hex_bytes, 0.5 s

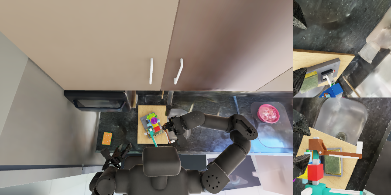R 159 1074 240, -6 98 20, -93 2 -37, 41. L -139 1248 143, 34 54 77, 78 -62 10, 78. Camera 1347, 1 92 39, 100 -1 0

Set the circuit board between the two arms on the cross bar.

8048048028047FC8009149991FF751BA2A1ED02071
